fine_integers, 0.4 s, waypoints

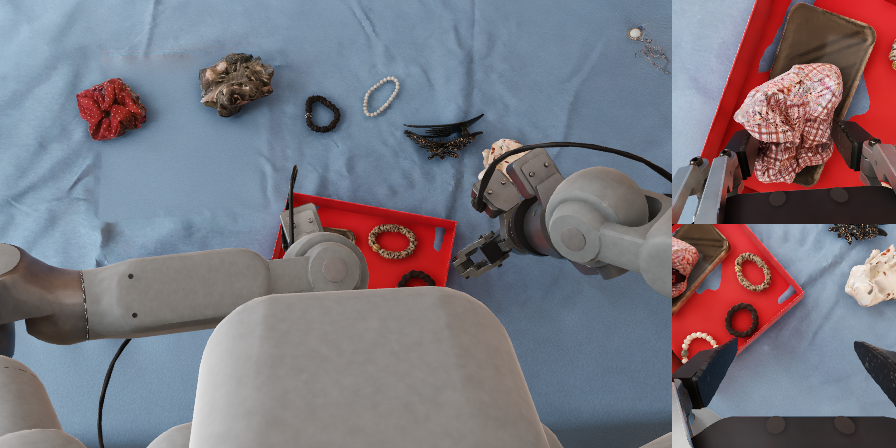R 395 -194 129, 25 18 -95, 57 -82 0, 100. L 362 28 27, 20 5 -98, 24 -97 0, 58. Camera -36 14 1327, 36 -1 -93, -4 -100 0
39452,-19385,12920,-28732,-9022,-4579,10040,36190,2843,2713,-30787,-3736,-3224,5807

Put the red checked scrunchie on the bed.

39438,-19364,12938,-28724,-9029,-4573,10040,36172,2882,4451,-30783,-3749,-3249,1736
